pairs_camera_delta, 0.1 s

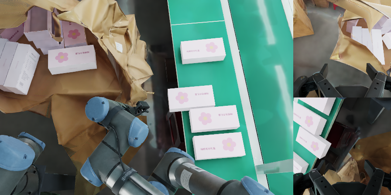R -33 81 1037, 38 16 91, -75 62 21, 88. L -791 -110 932, 7 -18 98, 100 6 -6, 87. Camera 1228, -6 -32 -95

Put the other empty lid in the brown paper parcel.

R: position x=+13 y=-17 z=-16 rotation rx=-3.1 ry=+7.6 rz=+17.5 | L: position x=+0 y=+0 z=+0 grip=+1
